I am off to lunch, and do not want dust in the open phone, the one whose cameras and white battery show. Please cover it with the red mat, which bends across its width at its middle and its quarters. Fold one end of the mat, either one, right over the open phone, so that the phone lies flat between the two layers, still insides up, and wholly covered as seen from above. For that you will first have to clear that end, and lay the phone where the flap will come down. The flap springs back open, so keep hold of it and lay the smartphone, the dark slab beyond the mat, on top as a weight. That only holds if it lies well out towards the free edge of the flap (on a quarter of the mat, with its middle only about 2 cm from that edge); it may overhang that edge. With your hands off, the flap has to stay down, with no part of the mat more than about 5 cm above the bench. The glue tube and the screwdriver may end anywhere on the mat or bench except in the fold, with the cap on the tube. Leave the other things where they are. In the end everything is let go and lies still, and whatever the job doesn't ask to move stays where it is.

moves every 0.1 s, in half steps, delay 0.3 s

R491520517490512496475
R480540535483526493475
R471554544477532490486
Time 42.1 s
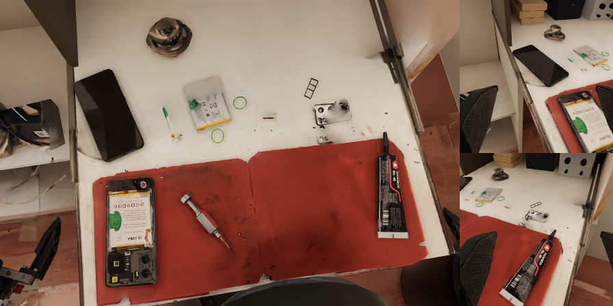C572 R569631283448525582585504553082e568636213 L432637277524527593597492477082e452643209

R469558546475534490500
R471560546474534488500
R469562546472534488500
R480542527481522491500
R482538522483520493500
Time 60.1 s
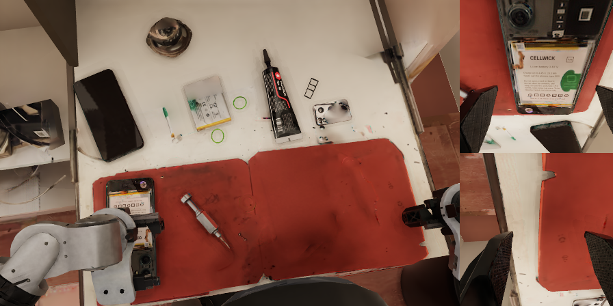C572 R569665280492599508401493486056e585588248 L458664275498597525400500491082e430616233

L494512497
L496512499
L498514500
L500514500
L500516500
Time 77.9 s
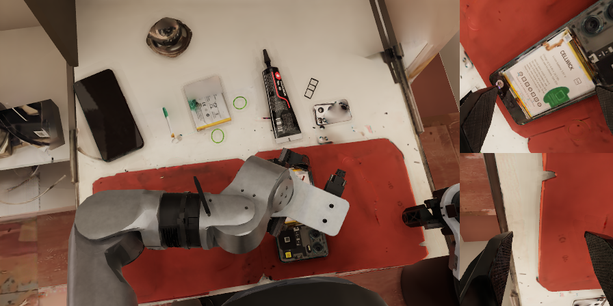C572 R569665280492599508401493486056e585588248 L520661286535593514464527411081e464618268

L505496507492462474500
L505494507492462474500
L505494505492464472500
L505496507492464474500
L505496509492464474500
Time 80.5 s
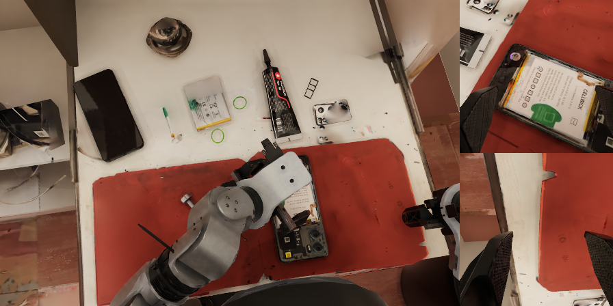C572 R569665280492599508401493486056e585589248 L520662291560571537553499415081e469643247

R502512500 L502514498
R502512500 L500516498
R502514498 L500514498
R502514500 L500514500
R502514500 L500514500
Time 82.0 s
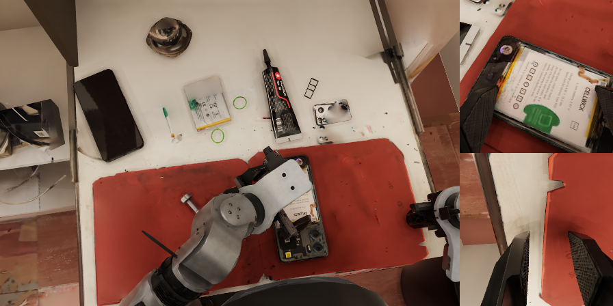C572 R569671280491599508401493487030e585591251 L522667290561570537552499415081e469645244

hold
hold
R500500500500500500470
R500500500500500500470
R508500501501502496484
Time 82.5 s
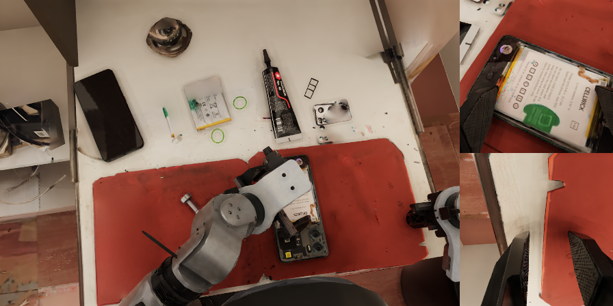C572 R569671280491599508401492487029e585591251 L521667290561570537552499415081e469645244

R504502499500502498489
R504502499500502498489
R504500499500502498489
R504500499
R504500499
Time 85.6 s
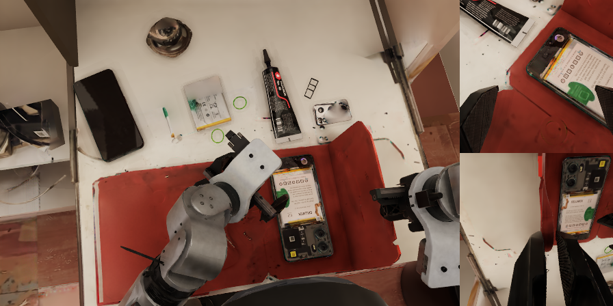C572 R545639277483598506402484488009e585586248 L509660296552571548570496429081e470645245

R441498491498498512491 L439498527497470504500
R445502491500500510491 L439498529497468504500
R439508489500500510491 L432498532498464502500
R447506492500498510491 L443498528497470504500
R449514492501498508491 L439498527495470503500
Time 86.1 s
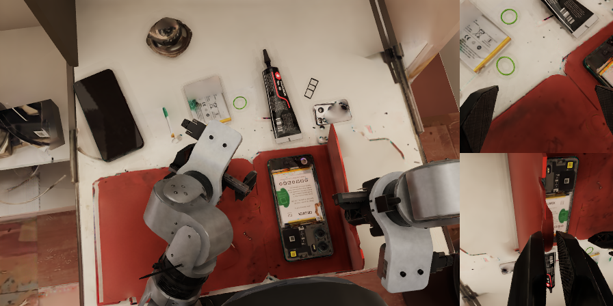C572 R534639276480598506403481488010e583588255 L496659302537573558586497449081e474645245

R447520492501498508491 L433498530495466503500
R451518492500498510491 L443498526498470502500
R457524491500500510491 L441500525498470502500
R453532491500498510491 L433498530495466503500
R457526491501498508491e477544531 L445496526497472504500
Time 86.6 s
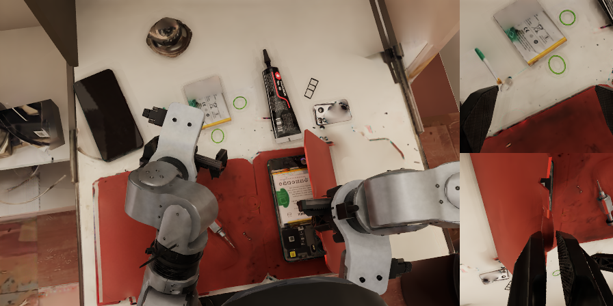C572 R524643274477597505403477488010e579593263 L483658308522575563596496471081e476643248

R459530492501498508491e478548525 L445500526496472501500e521480523
R457536493502498510491 L437500529495466503500e526474528
R462530496502496510491 L441496527497472506500
R466538495502496510491 L434500524495470505500
R466546495502496510491 L433500530495468505500
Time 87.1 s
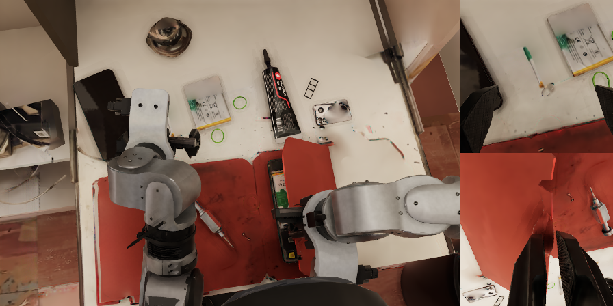C572 R517651273475597504404475490010e575602269 L471658314508576564600495494081e478640253

R472538496502496510491 L451496527498476502500e517466531
R480518497501496508491 L454508525496476501500e518466527
R488502498501496506491 L446512522495474505500
R490498496501496504491 L445510526497474506500
R490496496501496504491 L471504520499486504500
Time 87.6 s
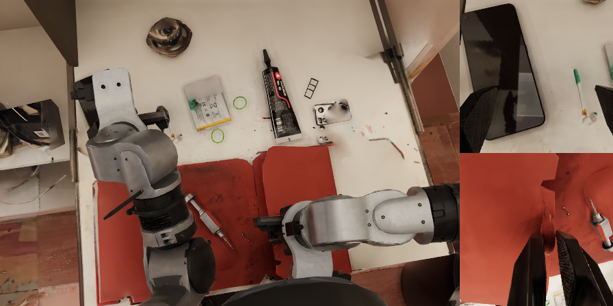C572 R512660272471596505405472490010e571610271 L458658320492578561598496519081e481633260

R490496496501496504491 L475502518501488504500
R490496496501496506491e501512496 L477498519501490506500
R490496496501496506491e501512496 L476496523503490505500
R492494499 L481496521501492504500
R492496499 L483494520503494505500
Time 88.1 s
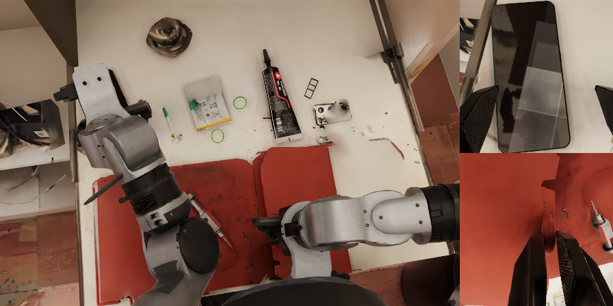C572 R511661272471596505405471489009e571610271 L450662322481581556594498535081e481628263

R492496497 L487492518503496505500
R494496497 L487488516503498505500
R496498499 L489486519503498505500
R496498497 L489486519503498507500
L489486519505498507500
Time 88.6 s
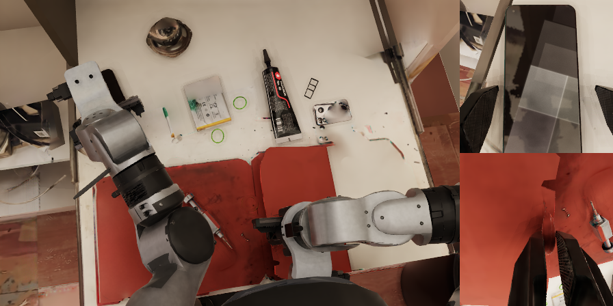C572 R511661272470595505405471488009e571611271 L446665324477582553591498542081e480626265

L491484517505500505500
L494480515505502505500
L496478514505502505500
L498478514505502507500
L496478514505502507500
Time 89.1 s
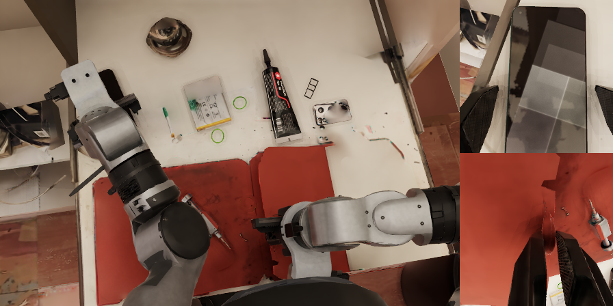C572 R511660272469595505406470488009e571611271 L444666324475582552589499545081e479625266

L498478514505504505500
L498482512503504505500
L499488508
L499494504
hold
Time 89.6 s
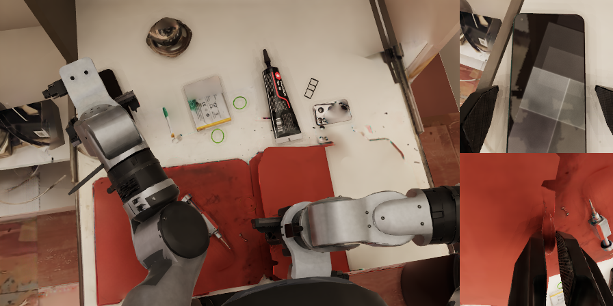C572 R511660272469595505406469488009e571611271 L444665325473581553589500545081e479624266

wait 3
L502506498
L502512498500502500500
L505514497
L505520497
L505520497
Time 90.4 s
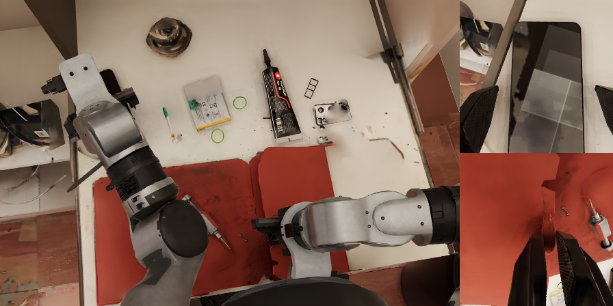C572 R511660272469595505406469488009e571611271 L443664326473580554590501544081e478624267

L503518496500502500500
L503522494
L503522496
L504522499
L501524496
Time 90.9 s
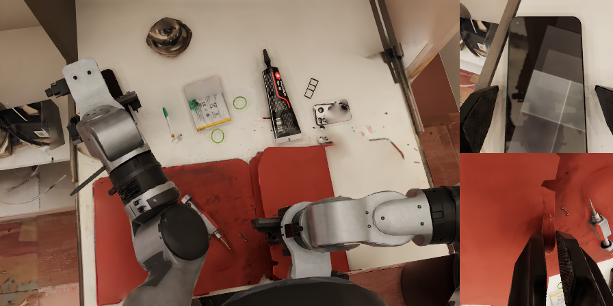C572 R511660272469595505406469488009e571611271 L444666326473580554590501543081e479625266

L501518496
L501514496
L499510494
L499508494
L499508494
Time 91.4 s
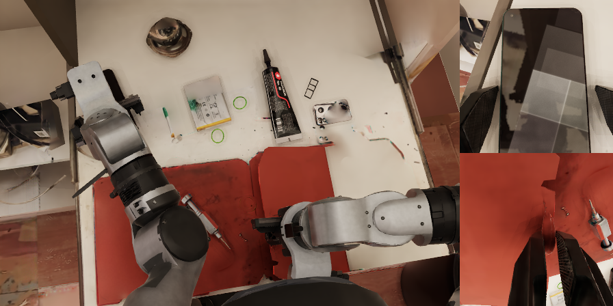C572 R511660272469595505406469488009e571611271 L444669326474580555591500542081e478626265

L499506496
L499504496
L500504498
hold
hold
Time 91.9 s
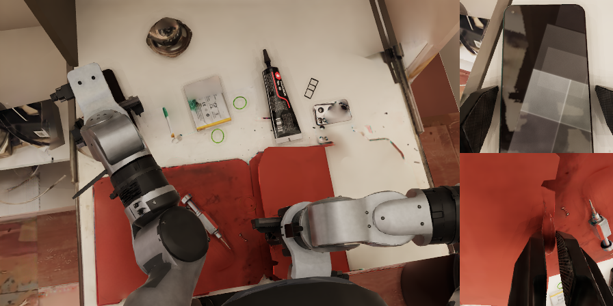C572 R511660272469595505406469488009e571611271 L444670326474580554591500542081e478626265

hold
hold
L502500500500500500460
L500500500500500500460
L502500500500500500460
L502500500500500500460
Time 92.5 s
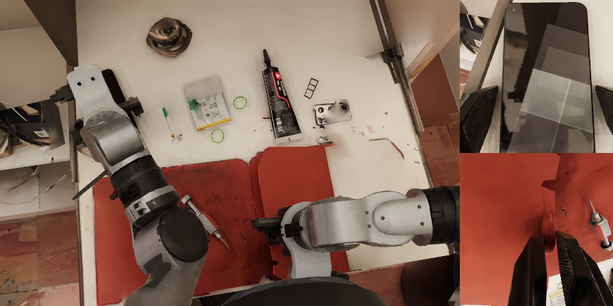C572 R511660272469595505406469488009e571611271 L444670326474580554590500543077e478626265

L500500500500500500460
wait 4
L509458497500502500490
L519418495
L525416494500518502490
L525434496501532504490
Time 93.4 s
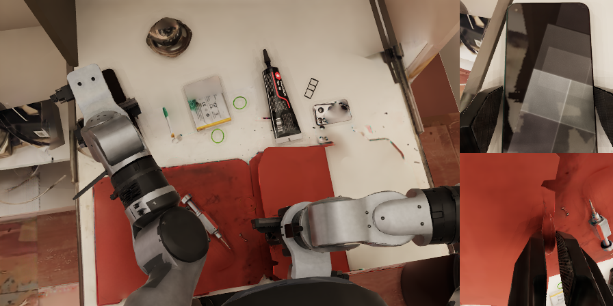C572 R511660272469595505406469488009e571611271 L445670325474580554590500543073e478627265

L536462491499542506490
L542470490499544506490
L550472494499546506490
L550474492499546506490
L552480490499546504490
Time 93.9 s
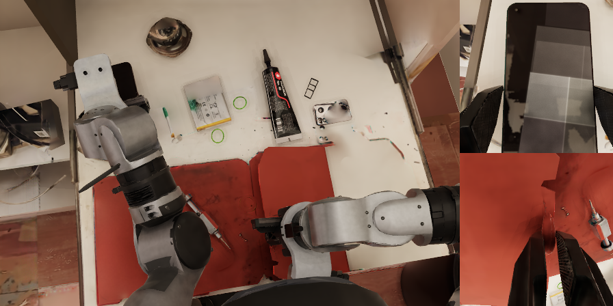C572 R511660272469595505406469488009e571611271 L452659323487582556597499524073e479627264

L552482488499544504490e504514488
L552480488501544504490e509510491
L550482488499546504490
L543484484499544504490
L551484484500546502490
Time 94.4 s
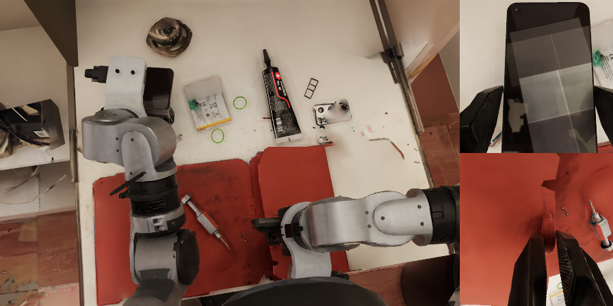C572 R511660272469595505406469488009e571611271 L465657321508583555599498488073e475632262

L564488480498546502490
L579492476494548499490
L579492472491548503490
L564484476493544505490
L565486472493544505490
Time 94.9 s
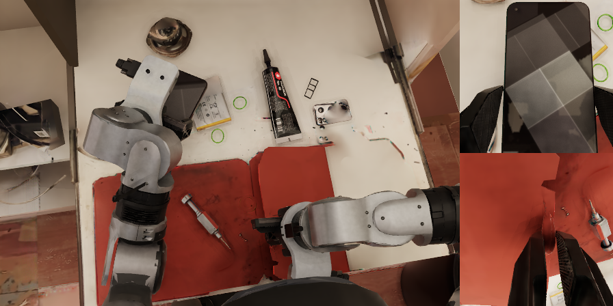C572 R511660272469595505406469488009e571611271 L475654317522584549590502456073e467632260

L561486471493542505490
L559484471495542507490
L557484472495542507490
L555486472495540507490
L553486474495540505490
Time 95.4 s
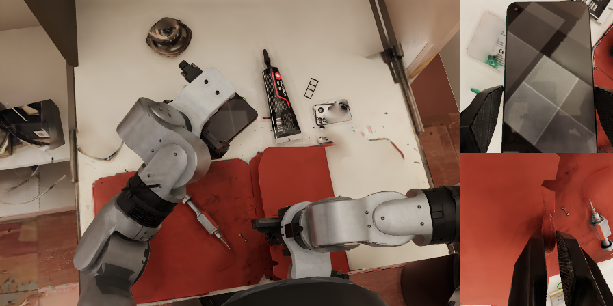C572 R511660272469595505406469488009e571611271 L490653310532589533568503427073e462627263

L553488474495540505490
L555490472493542505490
L549496473495538505490
L538500478495530503490
L529502484498522502490
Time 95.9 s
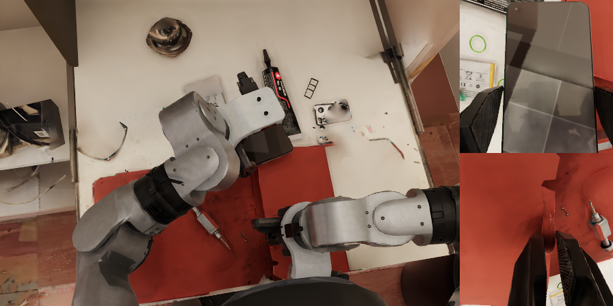C572 R511660272469595505406469488009e571611271 L502652303532593517539503408073e464621267

L521496493498514498490e503482509
L517494497501510496490e499480508
L515496496499506496490
L519498497501506496490
L516494502503504496490
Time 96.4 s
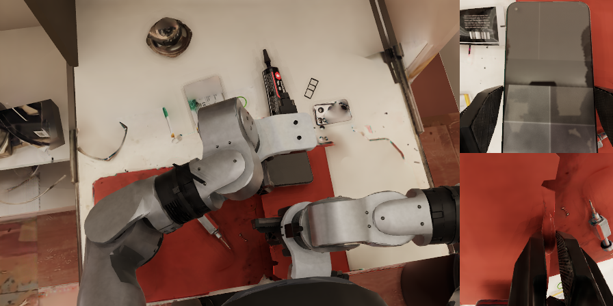C572 R511660272469595505406469488009e571611271 L509654297529595506518500402073e467619268

L516492504503504494490
L514492504503502494490
L513492506501502494490e499484506
L509492507501500494490e497484506
L507488507501498494490
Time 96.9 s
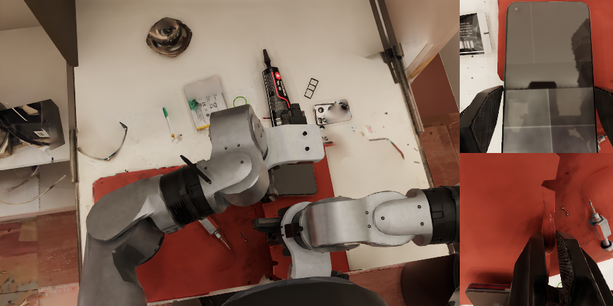C572 R511660272469595505406469488009e571611271 L511657294528596502511499401073e468618269

L507486509501496492490
L504484513503494492490
L504482513503494492490
L504482515503494492490
L504484511503496494490
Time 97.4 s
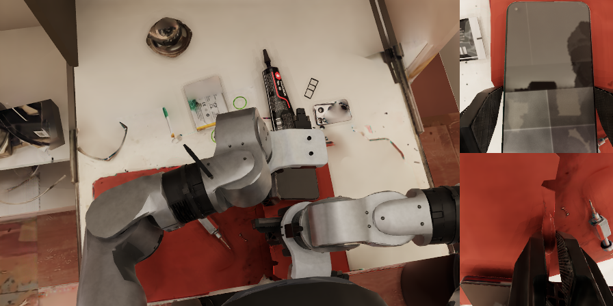C572 R511660272469595505406469488009e571611271 L512658294527596500508498400073e468617269

L503490509
L501496504
hold
hold
hold
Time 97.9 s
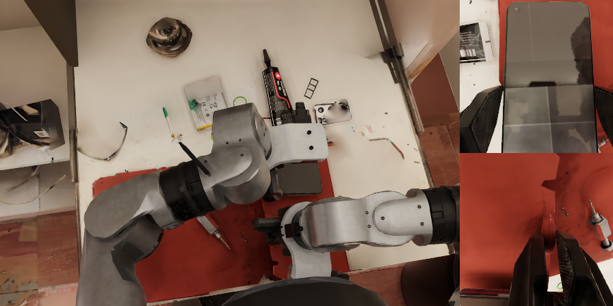C572 R511660272469595505406469488009e571611271 L513656295530595502510499401073e468616269

hold
L494502499
L490506496
L489506494
L493510493
L495512495
L496514497
L498512498
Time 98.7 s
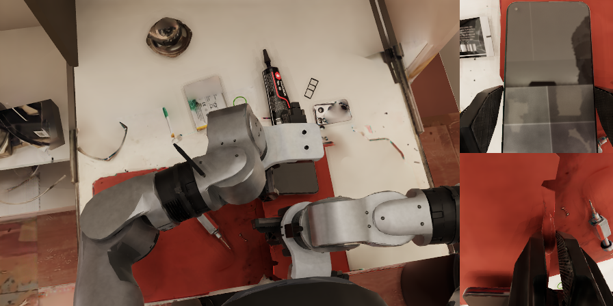C572 R511660272469595505406469488009e571611271 L511656295530595502511499401073e467617269

L500512498
L500514498
L500516498e496500499
L501516496e496500499
L501516492
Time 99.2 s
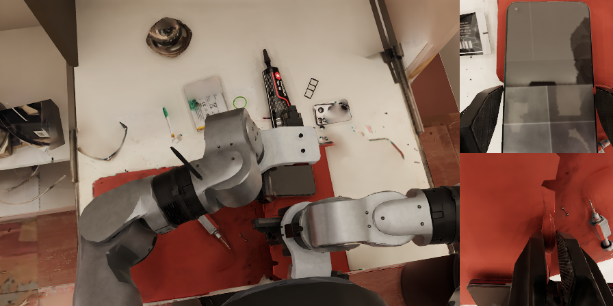C572 R511660272469595505406469488009e571611271 L511658295530595503511499401073e466618268

L501514494
L499518494
L499520494
L500500500500500500490
L500500500
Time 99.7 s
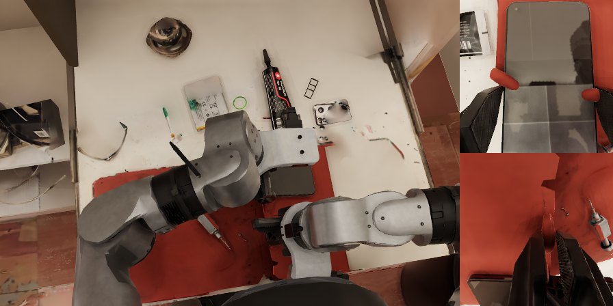C572 R511660272469595505406469488009e571611271 L511660295530595504511500401073e465619268

hold
hold
hold
R500498500500500500516 L500502498500500500514
R500498500500500500516 L500502498500500500510
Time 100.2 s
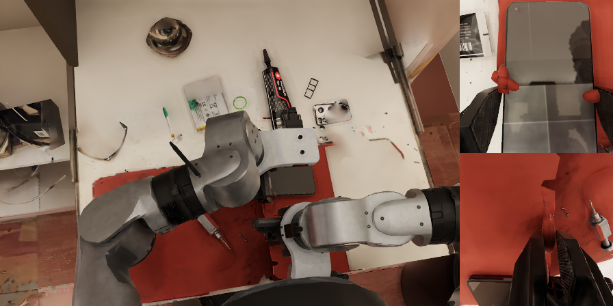C572 R511660272469595505406470488009e571612271 L511660295531595504511501401073e465619268

R500500502500502498512 L500502498498500500508
R505500509501506496500 L501502496
R509482509 L505480497
R511464508 L510460500
R535446507 L484440500501492492500
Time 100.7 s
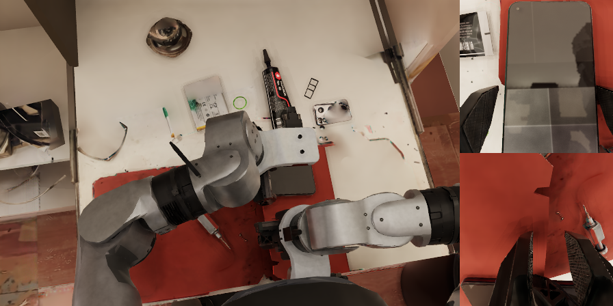C572 R510660271468595504406468486024e572611271 L511660296530595504511501401081e465618268

R558436507 L458436496500486484500
R576434508 L436432492499480478500
R571432501497494504500 L435432488500482476500
R572434503497494504500 L431432489500480474500
R572434507497496504500 L429434491500480474500
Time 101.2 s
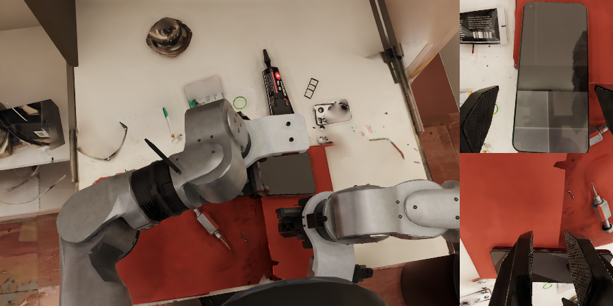C572 R518651274470595506405471490024e577602266 L506651296534594507518501402081e460614268

R544458505497496504500 L458456494501488482500e452482472
R518480503 L484476498502496490500e476486486
R500494502 L505492495
R501498504
R503498505
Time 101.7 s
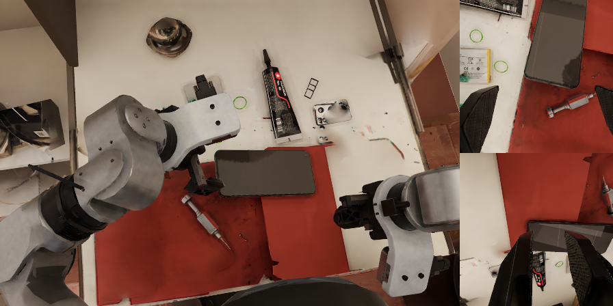C572 R532639275469595505405470486024e584588251 L491639295547587513532497405081e446611261

R503500505
R503500505
hold
hold
hold
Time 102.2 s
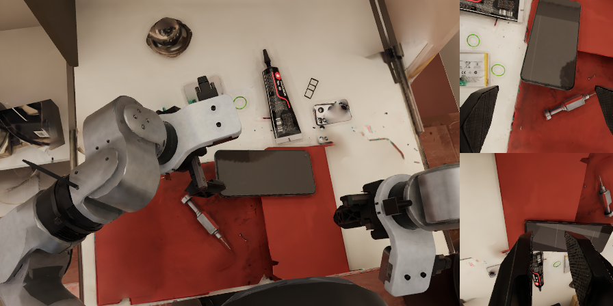C572 R532638275469595505406469486024e584588251 L492638295548587513531497405081e445611261

hold
hold
hold
hold
hold
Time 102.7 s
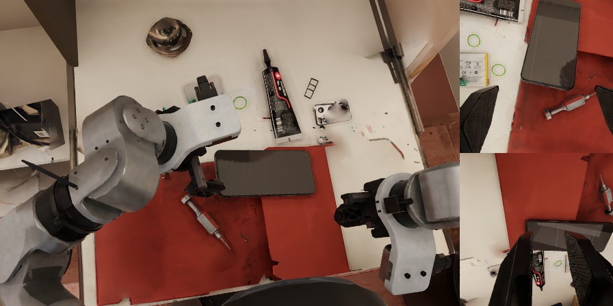C572 R532638275469595505406469487024e584588251 L492638295548587513531497405081e445611261

hold
hold
hold
hold
hold
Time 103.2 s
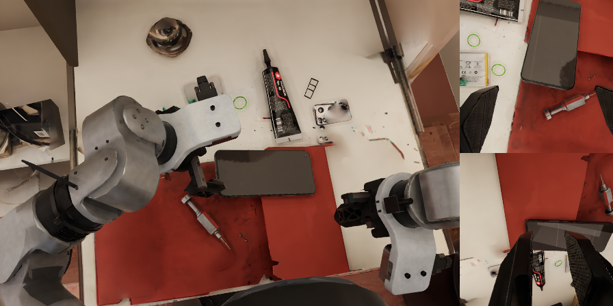C572 R532638275469595505406469487024e584588251 L492638295548587513531497405081e445611261

hold
hold
hold
hold
hold
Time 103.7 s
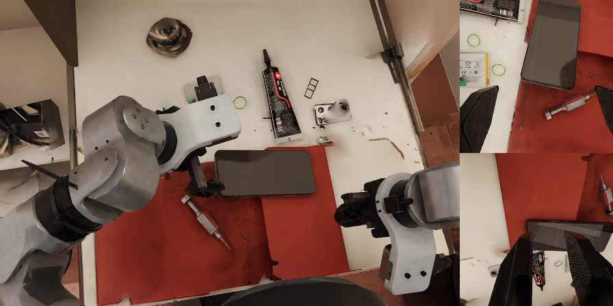C572 R532638275469595505406469487024e584588251 L492638295548587513531497405081e445611261

done
